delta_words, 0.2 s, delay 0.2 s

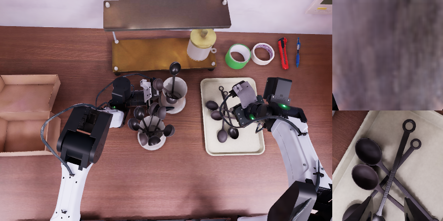R 282 762 241, -22 90 37, 86 0 52, 32. L 57 815 300, 99 6 9, 9 0 -100, 84. Camera 864, 5 96 29, 100 -5 0

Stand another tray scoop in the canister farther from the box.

R right 2 down 1 near 12 tipnear 5 cw 12 tipright 2 close 8 L right 0 close 14
